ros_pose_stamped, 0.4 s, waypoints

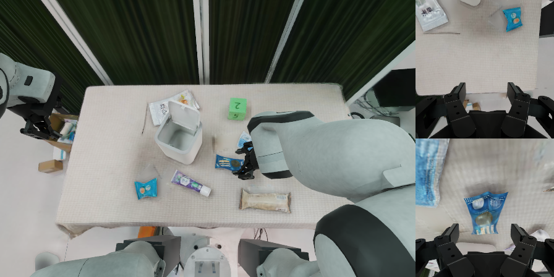R 364 -85 55, 9 56 -82, -99 17 1, 74. L 367 423 349, 0 0 -100, -100 0 0, 60. Camera 123 11 882, 38 2 -93, 5 -100 -1
right_pose: {position: {x: 0.3638, y: -0.0855, z: 0.0555}, orientation: {x: -0.616, y: 0.729, z: 0.195, w: 0.225}}
right_gripper: {position: 0.0743}
left_pose: {position: {x: 0.3672, y: 0.4233, z: 0.3493}, orientation: {x: -0.708, y: 0.706, z: 0.000, w: 0.002}}
left_gripper: {position: 0.0603}

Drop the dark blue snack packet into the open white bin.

right_pose: {position: {x: 0.3668, y: -0.0747, z: 0.0372}, orientation: {x: -0.615, y: 0.730, z: 0.193, w: 0.227}}
right_gripper: {position: 0.0740}
left_pose: {position: {x: 0.3673, y: 0.4233, z: 0.3492}, orientation: {x: -0.708, y: 0.707, z: 0.000, w: 0.002}}
left_gripper: {position: 0.0849}
